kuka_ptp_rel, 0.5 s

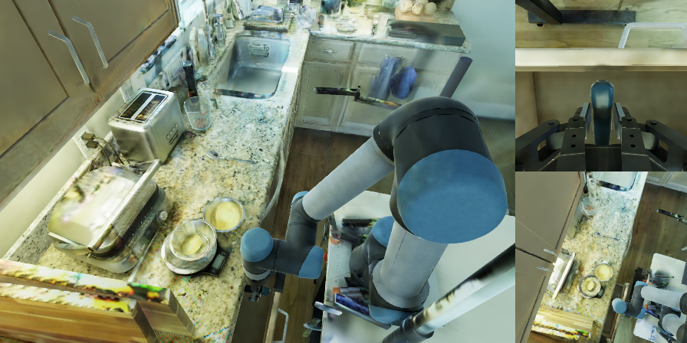R joints -180 -79 145 -154 -90 180, 337 134 -39, -2 0 -100, 0 100 0, 25. Camera 267 448 873, 15 -64 -75, -97 -23 0

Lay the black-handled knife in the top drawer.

PTP_REL {A1 -0.07, A2 20.96, A3 5.12, A4 -36.52, A5 0.13, A6 -0.02}
GRIP(0.2)
